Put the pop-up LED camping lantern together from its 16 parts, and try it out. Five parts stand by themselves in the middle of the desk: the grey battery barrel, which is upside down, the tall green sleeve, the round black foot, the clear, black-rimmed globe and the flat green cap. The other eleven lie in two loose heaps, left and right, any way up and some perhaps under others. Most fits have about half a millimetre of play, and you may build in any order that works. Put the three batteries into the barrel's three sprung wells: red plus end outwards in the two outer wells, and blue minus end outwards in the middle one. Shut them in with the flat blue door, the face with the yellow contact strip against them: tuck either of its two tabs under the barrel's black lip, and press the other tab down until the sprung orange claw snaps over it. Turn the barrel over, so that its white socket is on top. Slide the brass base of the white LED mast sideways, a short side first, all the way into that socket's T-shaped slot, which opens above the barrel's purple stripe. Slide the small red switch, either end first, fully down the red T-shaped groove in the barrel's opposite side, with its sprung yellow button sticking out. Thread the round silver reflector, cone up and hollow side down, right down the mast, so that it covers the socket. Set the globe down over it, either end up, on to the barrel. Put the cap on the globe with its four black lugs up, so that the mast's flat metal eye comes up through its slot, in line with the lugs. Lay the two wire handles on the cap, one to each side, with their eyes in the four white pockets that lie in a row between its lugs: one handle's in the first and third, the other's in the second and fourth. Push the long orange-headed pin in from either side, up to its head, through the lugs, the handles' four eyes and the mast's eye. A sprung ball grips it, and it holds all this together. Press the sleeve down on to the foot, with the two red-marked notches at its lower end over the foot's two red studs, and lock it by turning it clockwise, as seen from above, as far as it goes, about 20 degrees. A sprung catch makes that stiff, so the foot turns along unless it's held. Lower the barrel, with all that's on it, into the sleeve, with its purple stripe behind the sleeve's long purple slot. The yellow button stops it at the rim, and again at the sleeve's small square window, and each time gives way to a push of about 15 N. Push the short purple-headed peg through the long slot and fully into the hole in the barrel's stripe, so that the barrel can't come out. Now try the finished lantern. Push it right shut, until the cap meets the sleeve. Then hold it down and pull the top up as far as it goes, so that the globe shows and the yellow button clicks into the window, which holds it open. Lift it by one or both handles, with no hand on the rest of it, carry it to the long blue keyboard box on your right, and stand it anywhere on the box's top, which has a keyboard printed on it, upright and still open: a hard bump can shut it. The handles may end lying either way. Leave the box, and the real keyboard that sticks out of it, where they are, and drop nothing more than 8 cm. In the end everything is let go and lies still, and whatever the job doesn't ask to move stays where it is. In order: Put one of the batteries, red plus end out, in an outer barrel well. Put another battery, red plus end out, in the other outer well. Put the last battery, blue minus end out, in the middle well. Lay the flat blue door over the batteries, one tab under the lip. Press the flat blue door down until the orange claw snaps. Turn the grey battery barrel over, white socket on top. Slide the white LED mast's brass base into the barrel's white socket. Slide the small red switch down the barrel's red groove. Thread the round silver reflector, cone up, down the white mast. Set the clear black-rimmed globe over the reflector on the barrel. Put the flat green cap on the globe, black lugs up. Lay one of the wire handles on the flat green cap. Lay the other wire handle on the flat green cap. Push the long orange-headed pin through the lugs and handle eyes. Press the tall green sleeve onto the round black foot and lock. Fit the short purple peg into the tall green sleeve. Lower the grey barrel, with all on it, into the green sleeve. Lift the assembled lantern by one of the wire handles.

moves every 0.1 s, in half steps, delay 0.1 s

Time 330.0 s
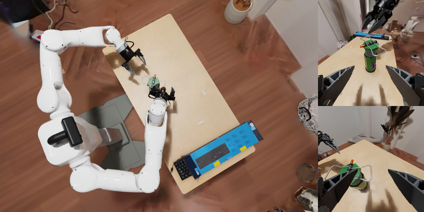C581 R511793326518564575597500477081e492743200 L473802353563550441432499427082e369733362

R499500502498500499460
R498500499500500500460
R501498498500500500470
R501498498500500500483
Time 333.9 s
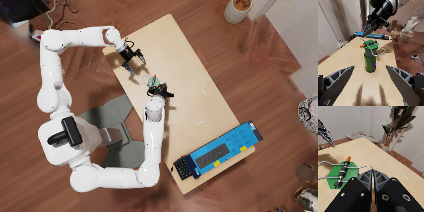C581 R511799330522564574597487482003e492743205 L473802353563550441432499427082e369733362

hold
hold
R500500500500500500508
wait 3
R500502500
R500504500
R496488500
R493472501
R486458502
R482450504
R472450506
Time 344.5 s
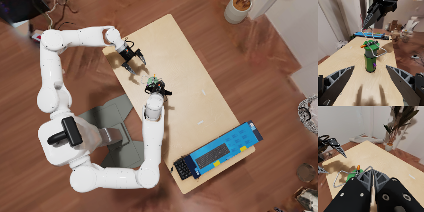C581 R504788332516564575598500480004e492741205 L473802353563550441432499427082e369733362

R466482510e499504511
R471488508
R475492505
R477494506
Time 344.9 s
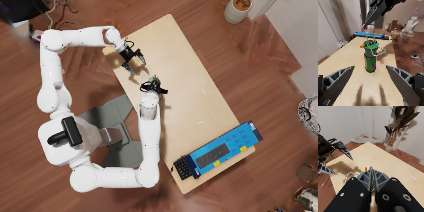C581 R499784333516564575598500480004e492741207 L473802353563550441432499427082e369733362

R479494505
R487496504
R485498504
R485498504
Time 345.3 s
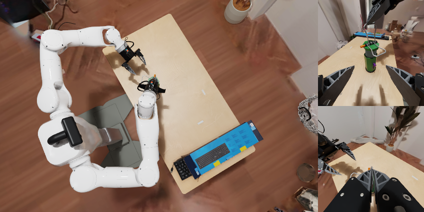C581 R496783334516564575598500480004e492741207 L473802353563550441432499427082e369733362

R481498506
R484498505
R489500504
R495500502
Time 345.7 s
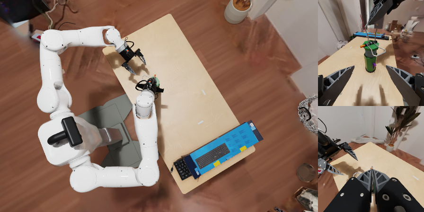C581 R493783334515564575598500480004e492741208 L473802353563550441432499427082e369733362

hold
hold
R499500502500500500490
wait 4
R500498500
R500496500
R500492500
R500490500
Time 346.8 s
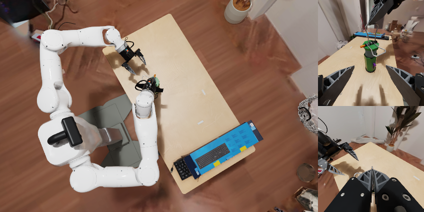C581 R493783334515564575598500480003e492741208 L473802353563550441432499427082e369733362

R502484501
R502476501
R504468500
R507462499
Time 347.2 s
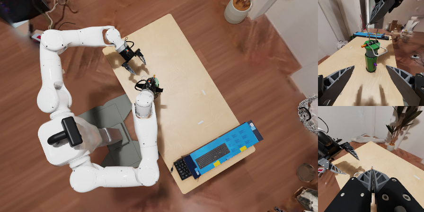C581 R492782334514566574598501481003e492740208 L473802353563550441432499427082e369733362

R514460494504502497498
R521456490504504497498e500470487
R528460480504506497498e500470478
R533462474502508496498
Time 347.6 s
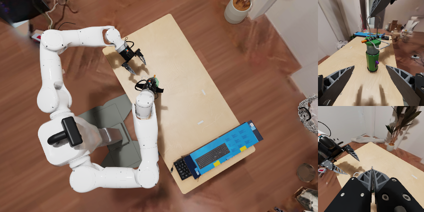C581 R493777332515566574598501480003e492737206 L473802353563550441432499427082e369733362

R542470461501510498498
R547470454504510497498
R555472449504512497498
R555476447504514497498
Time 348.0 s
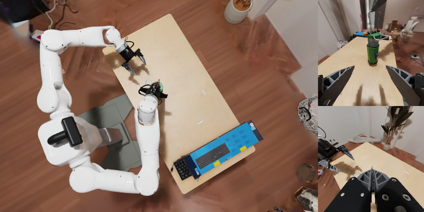C581 R501774324519566572597501474003e492735199 L473802353563550441432499427082e369733362

R542478461504510497498
R543478459504510497498
R547478452504510497498
R552478450504512497498
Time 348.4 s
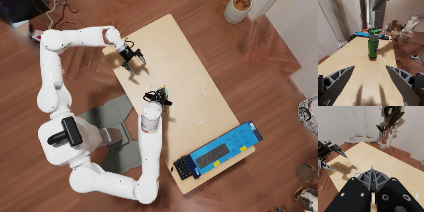C581 R508774315524566571594501467003e492735191 L473802353563550441432499427082e369733362

R549480451502512496498
R551480447502512496498
R554478446504512496498
R554478446504512496498
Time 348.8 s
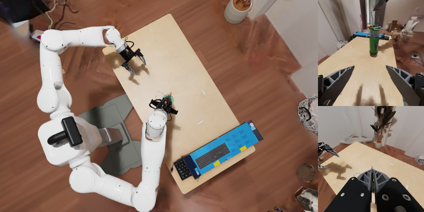C581 R517773304529566569592501460003e490735182 L473802353563550441432499427082e369733362

R555480445504512497498
R554480446504512497498
R554478446502512496498
R555478443502512496498
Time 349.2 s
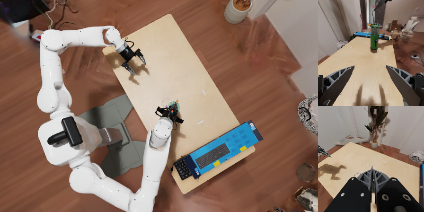C581 R526773293534566567589501454003e487735174 L473802353563550441432499427082e369733362

R556478445504512496498
R557478444504514496498
R557480444502514496498
R555480445502514496498
